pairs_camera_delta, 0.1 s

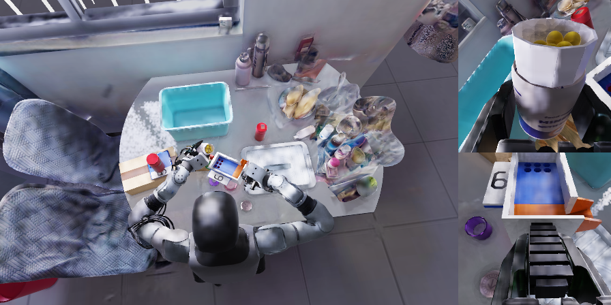R 67 91 951, -65 -11 75, 48 -83 29, 22. L -94 -20 950, 54 -64 55, 56 76 33, 46. Camera 1068, -1 -37 -93

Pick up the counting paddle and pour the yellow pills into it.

R: position x=-2 y=-9 z=-5 rotation rx=+1.7 ry=-1.2 rz=+0.9 grip=-22 | L: position x=+0 y=+0 z=+0 grip=-46
